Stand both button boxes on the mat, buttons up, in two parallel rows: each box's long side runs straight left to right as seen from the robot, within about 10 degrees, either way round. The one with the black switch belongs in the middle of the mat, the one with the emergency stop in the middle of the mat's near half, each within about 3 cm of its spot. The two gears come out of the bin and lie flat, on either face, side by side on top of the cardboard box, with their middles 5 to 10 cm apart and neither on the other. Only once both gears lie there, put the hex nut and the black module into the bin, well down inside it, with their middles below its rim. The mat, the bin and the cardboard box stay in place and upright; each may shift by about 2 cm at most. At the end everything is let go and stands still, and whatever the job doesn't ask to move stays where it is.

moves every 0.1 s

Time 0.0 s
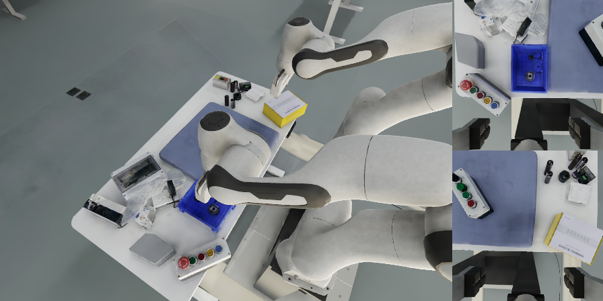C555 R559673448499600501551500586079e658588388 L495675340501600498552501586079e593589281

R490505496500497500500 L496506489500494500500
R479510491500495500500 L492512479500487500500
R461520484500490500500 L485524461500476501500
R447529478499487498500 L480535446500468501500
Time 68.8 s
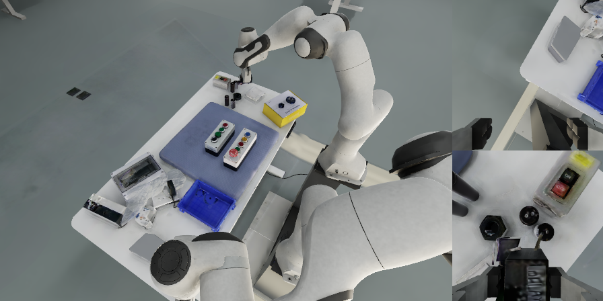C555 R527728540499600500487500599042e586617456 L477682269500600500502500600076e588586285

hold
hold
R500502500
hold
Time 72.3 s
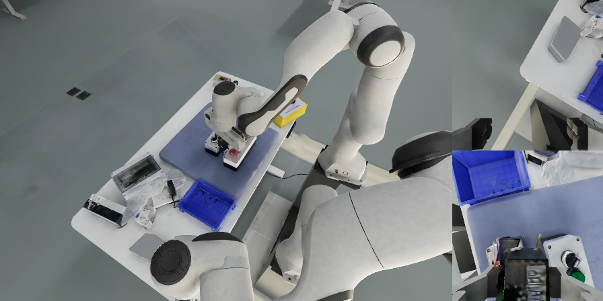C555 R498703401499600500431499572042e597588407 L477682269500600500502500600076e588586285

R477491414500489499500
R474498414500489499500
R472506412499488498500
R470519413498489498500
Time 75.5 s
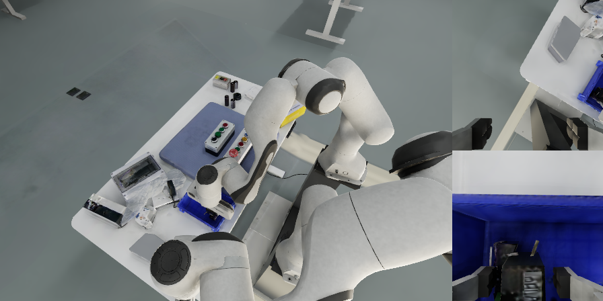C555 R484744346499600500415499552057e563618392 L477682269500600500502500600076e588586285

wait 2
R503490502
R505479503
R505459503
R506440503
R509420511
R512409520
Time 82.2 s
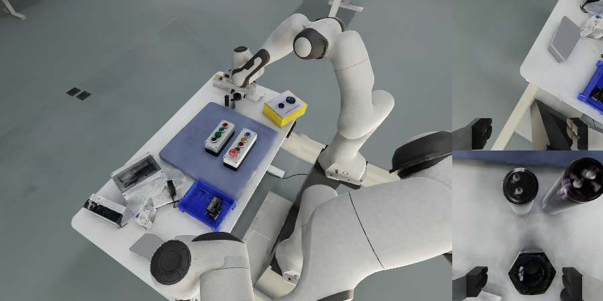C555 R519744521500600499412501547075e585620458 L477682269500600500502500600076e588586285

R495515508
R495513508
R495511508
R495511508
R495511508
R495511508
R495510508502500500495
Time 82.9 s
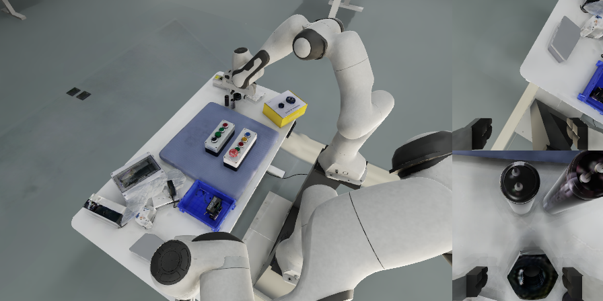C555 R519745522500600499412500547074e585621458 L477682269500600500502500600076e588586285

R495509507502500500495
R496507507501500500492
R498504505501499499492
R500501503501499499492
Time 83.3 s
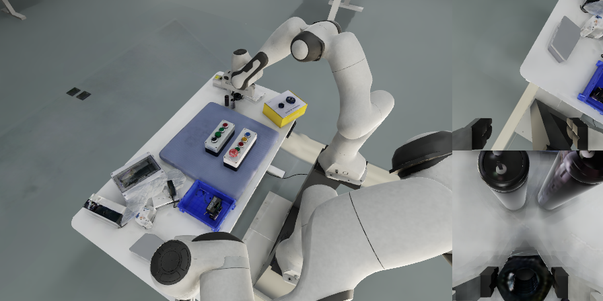C555 R518748523499600500412499547055e584623460 L477682269500600500502500600076e588586285

R501498501501500499492
R502497500500500499492
R502497499500500499492
R502498499500501499495
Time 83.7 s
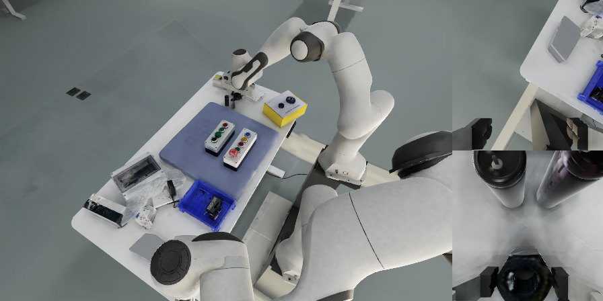C555 R518748524499600500411499546053e583624460 L477682269500600500502500600076e588586285

R502498499500501499495
R502498499500501499495
R502498498500501499506
R502495497
R502492496
R502483496
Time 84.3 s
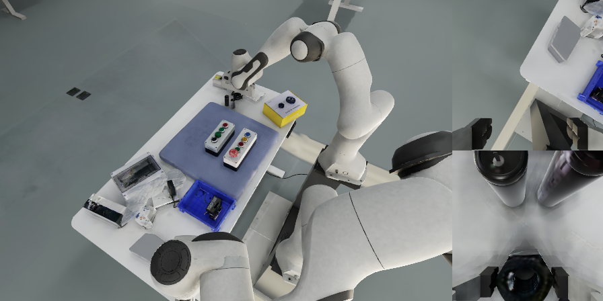C555 R518748524500600500412500547053e584623460 L477682269500600500502500600076e588586285

R503475496
R503465496
R503459495
R504459493
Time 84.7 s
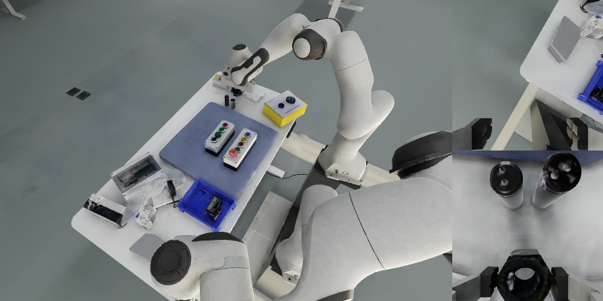C555 R517740525500600501412500547053e585620458 L477682269500600500502500600076e588586285

R505461491
R505470490
R505478489
R505487489
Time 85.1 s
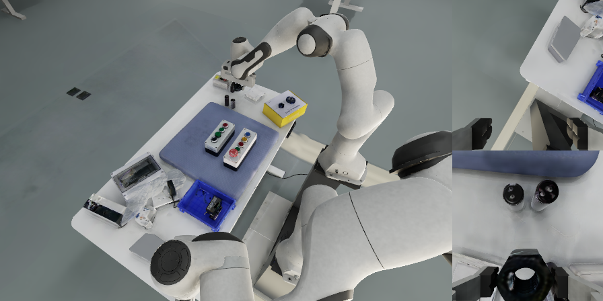C555 R518732526501600501411500547053e587615456 L477682269500600500502500600076e588586285

R505493489
R504495489
R504496490
R503495490
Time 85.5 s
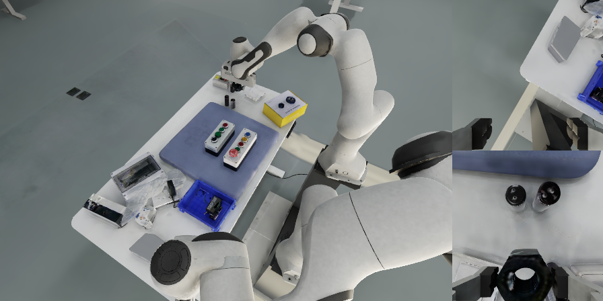C555 R518732525501600501412500547053e587615455 L477682269500600500502500600076e588586285

R503494491
R502494492
R501495494
R501497496
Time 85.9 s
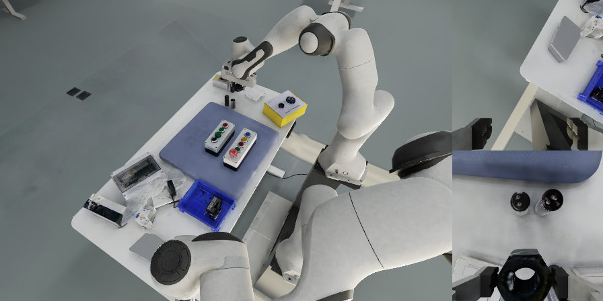C555 R518731523501600500412501547053e588613454 L477682269500600500502500600076e588586285

hold
hold
R499502502
R498502502
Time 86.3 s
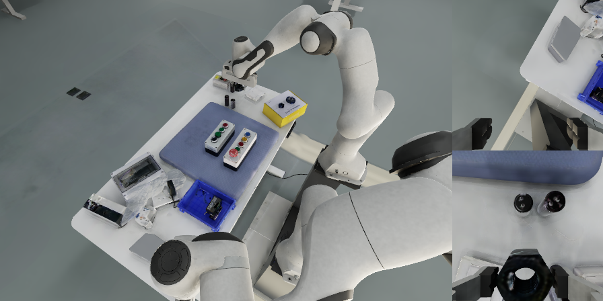C555 R519730522501600500412501547053e588612454 L477682269500600500502500600076e588586285

R497502502
R497502501
R497502501
R498502501
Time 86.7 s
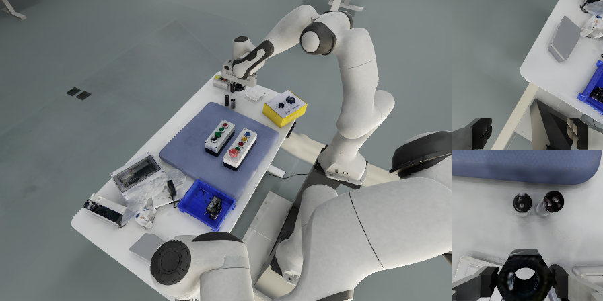C555 R519730523500600500412500547053e589612454 L477682269500600500502500600076e588586285

R498502501
R499502501
R498490498
R497477495
R493463478500504500500
R489450460500508500500
R487451435499512499500
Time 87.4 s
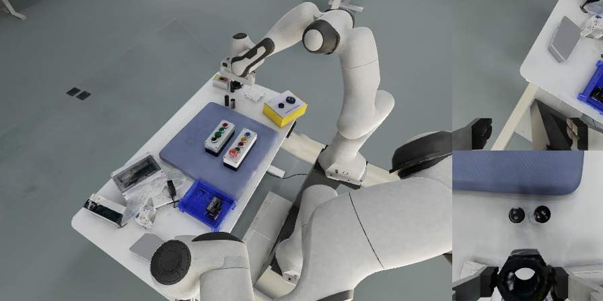C555 R515723519498600501414498551053e589609451 L477682269500600500502500600076e588586285

R486456416499514498500
R486468405499515498500
R488477402499516498500
R489483404499517498500
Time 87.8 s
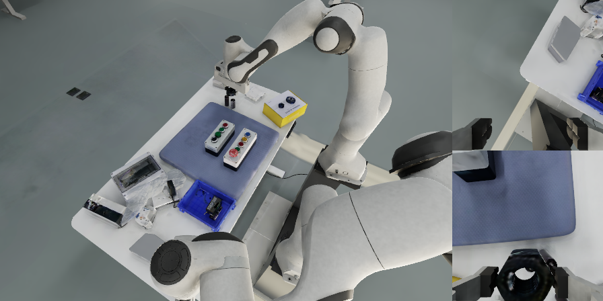C555 R507715492499600500423499564053e590600438 L477682269500600500502500600076e588586285

R489486408500517499500
R487487411500517499500
R486487412501517500500
R485486413501518500500
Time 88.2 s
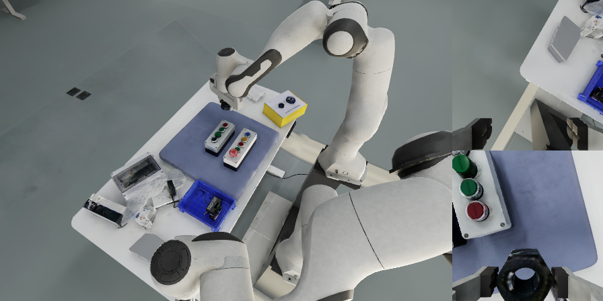C555 R500713464500600499435501576053e590595428 L477682269500600500502500600076e588586285

R485486413501518500500
R485486414501517500500
R485486415501517500500
R484486416501517500500
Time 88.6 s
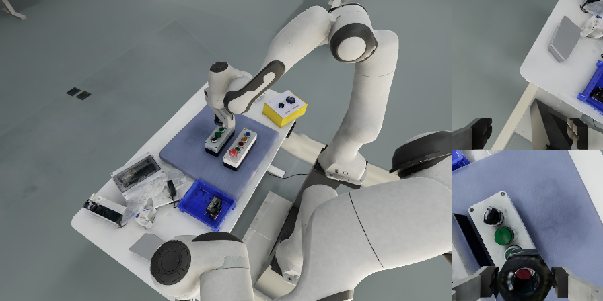C555 R493710437499600499450501587053e589593419 L477682269500600500502500600076e588586285

R484486416501517499500
R483486417501517499500
R481486418501517498500
R479485419502517498500
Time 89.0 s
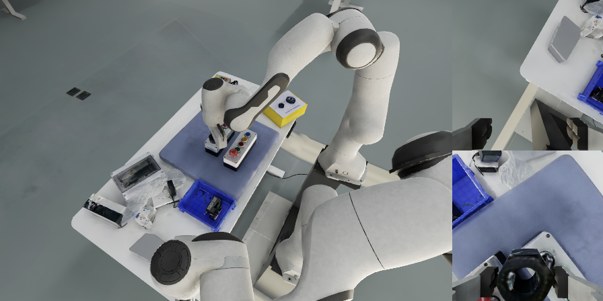C555 R487708409498600498466501594053e588593412 L477682269500600500502500600076e588586285

R476486419502517498500
R473493419502516498500
R470501419502516498500
R468514421503516497500
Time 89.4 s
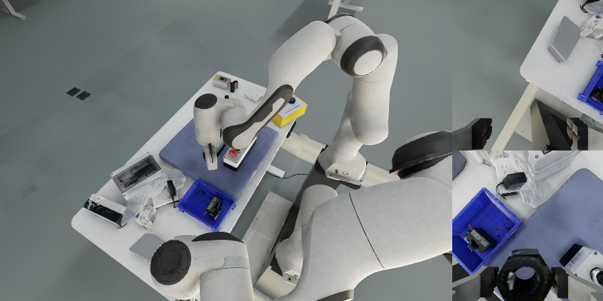C555 R482704383498600497484503599053e584595405 L477682269500600500502500600076e588586285

R467525422503516497500
R468544430503514497500
R469559438503513498500
R471574457504509498500
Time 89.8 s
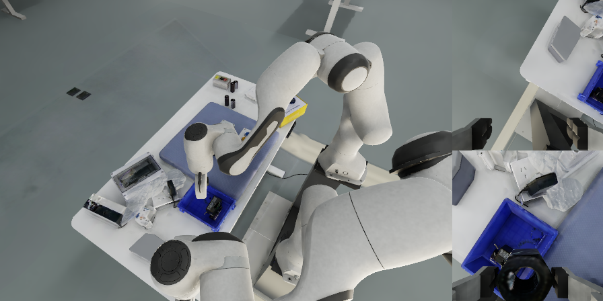C555 R477714360500600496499504600053e574604398 L477682269500600500502500600076e588586285

R470584473504506499500
R474579489504503500500
R478571499504501501500
R483552503505500502500
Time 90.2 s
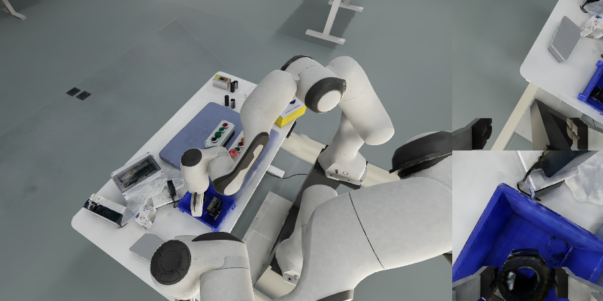C555 R473737354502600496503504600053e562618393 L477682269500600500502500600076e588586285

R486537503505500502500
R488522501505499502500
R489514500505499502500
R490510501504499502500
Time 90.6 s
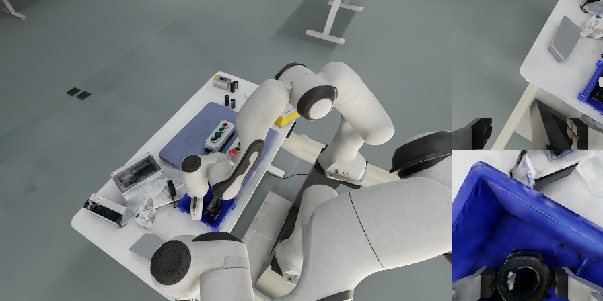C555 R472745354502600496504504600053e559624393 L477682269500600500502500600076e588586285

R490509502504499502500
R494508503504499502500
R497507504505498502500
R497505504505498502516
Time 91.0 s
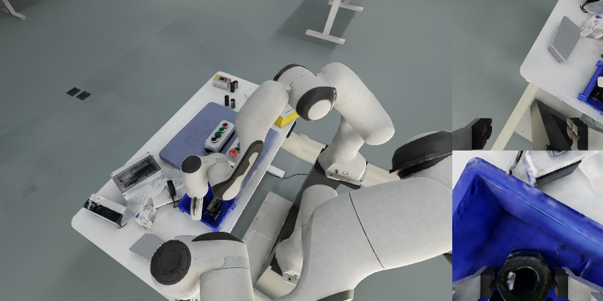C555 R472746354502600496504504600053e559625393 L477682269500600500502500600076e588586285

R497504504505498502516
R497504504504499502512
R497504504505499502500
R497504504505499502500
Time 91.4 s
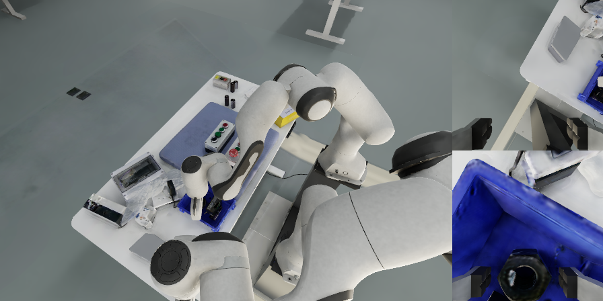C555 R472746355501600497504503600068e559625392 L477682269500600500502500600076e588586285

R498504503504499501500
R498503501
R498502500
R498502500
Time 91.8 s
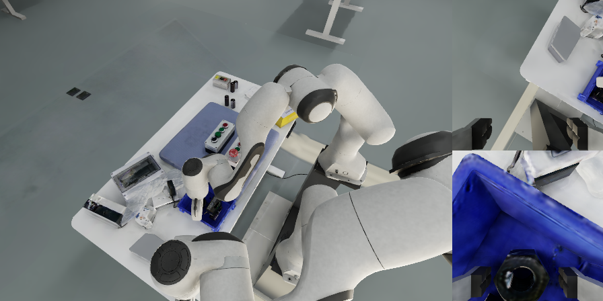C555 R472746355500600500503500600068e559625391 L477682269500600500502500600076e588586285

R497501501
R497501500
R498500500
hold
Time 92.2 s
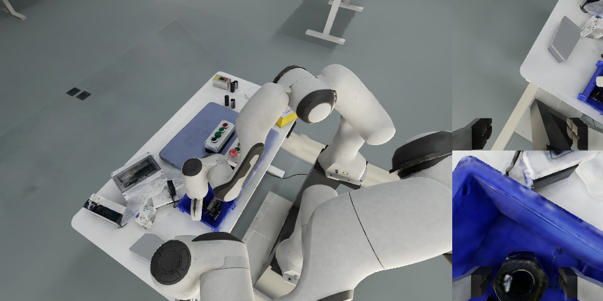C555 R471747355500600500503500600068e559625391 L477682269500600500502500600076e588586285

hold
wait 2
R503490501
R505481501
R505463501
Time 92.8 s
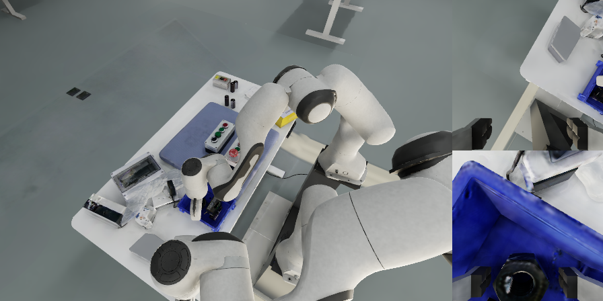C555 R471746355499600500503500600068e559625391 L477682269500600500502500600076e588586285

R506445502
R507427501
R509415501
R511418501
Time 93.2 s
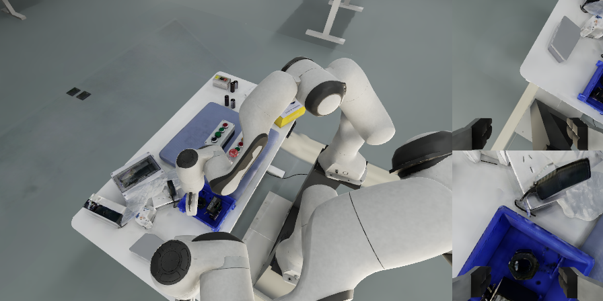C555 R468732355498600502503498600068e563618392 L477682269500600500502500600076e588586285

R513426501498500498500
R515444501497500497500
R517459500497500497500
R517477500497499496500
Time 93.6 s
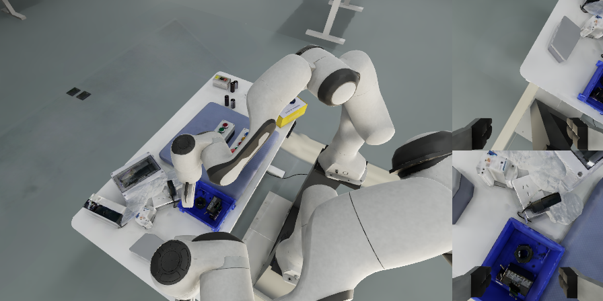C555 R467712355497600503504497600068e569610393 L477682269500600500502500600076e588586285

R517488500496499496500
R516494500496499496500
R516496500496499497500
R515496500496499497500
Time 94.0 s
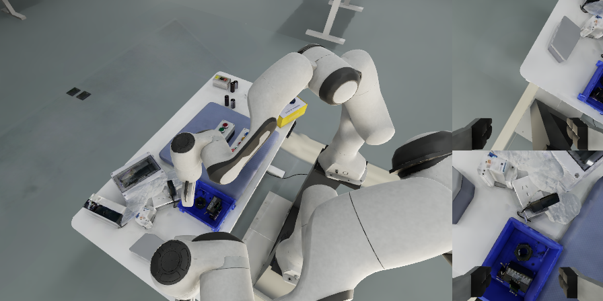C555 R468710355498600503504497600068e570609393 L477682269500600500502500600076e588586285

R515495499496499497500
R514495500497498498500
R511494501
R507495502
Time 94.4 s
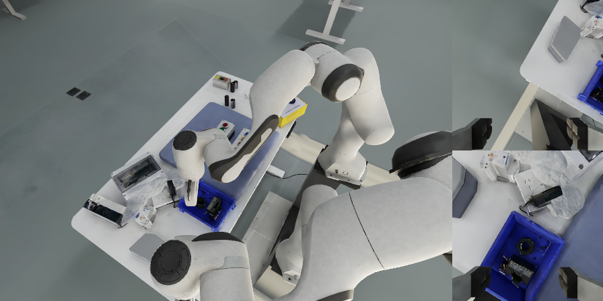C555 R471710355500600500503500600068e571607394 L477682269500600500502500600076e588586285

R503497501
hold
R498502499
R497503499
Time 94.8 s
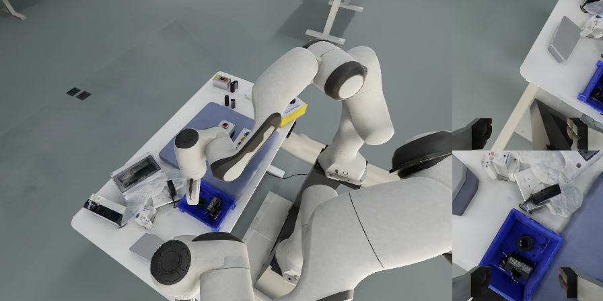C555 R472709356500600500503500600068e572606395 L477682269500600500502500600076e588586285

R497503499
R496503499
R496502499
R496502499
R497503499
R497503499
R497503499
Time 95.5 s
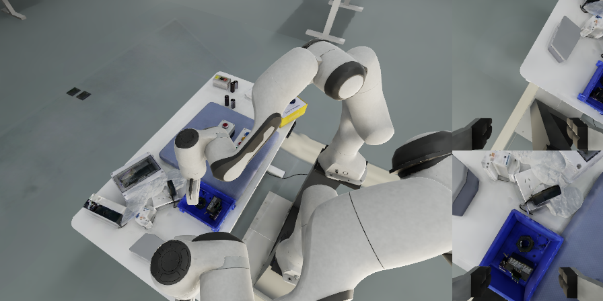C555 R472709355500600500503500600068e572606395 L477682269500600500502500600076e588586285

R497503499
R498502499
R497500500
R497499500
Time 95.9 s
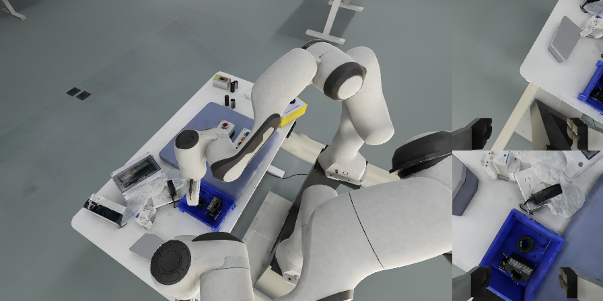C555 R472710355500600500503500600068e572606394 L477682269500600500502500600076e588586285

R497499500
R498499500
hold
hold
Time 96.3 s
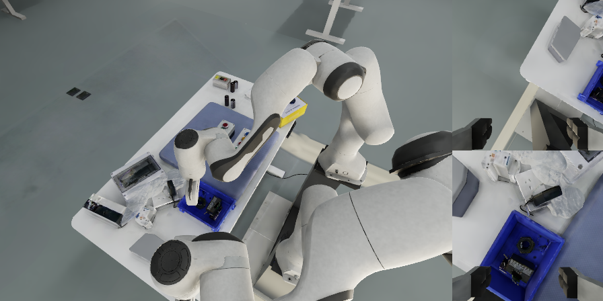C555 R471709355499600500503500600068e572606394 L477682269500600500502500600076e588586285

hold
hold
hold
hold
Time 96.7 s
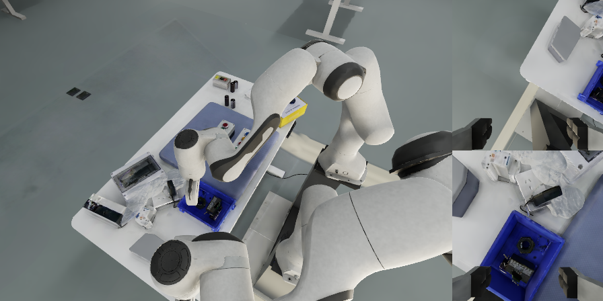C555 R471709355499600500503501600068e572606394 L477682269500600500502500600076e588586285

done
